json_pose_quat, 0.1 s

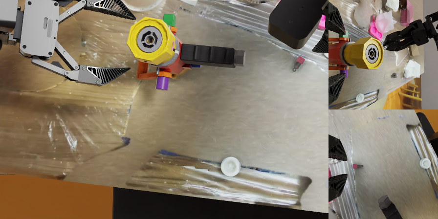R 322 -211 58, -30 19 -93, 56 83 -1, 26. L 309 38 125, -7 -85 -51, -100 9 -1, 73. Camera 146 -210 901, 8 25 -96, 2 -97 -25
{"right": {"position": [0.322, -0.211, 0.058], "rotation": [0.175, -0.289, -0.940, -0.050], "gripper": 0.026}, "left": {"position": [0.309, 0.038, 0.125], "rotation": [0.361, 0.586, -0.643, 0.335], "gripper": 0.073}}

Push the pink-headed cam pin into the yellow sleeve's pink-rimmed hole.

{"right": {"position": [0.319, -0.212, 0.056], "rotation": [0.178, -0.287, -0.940, -0.048]}, "left": {"position": [0.309, 0.039, 0.125]}}
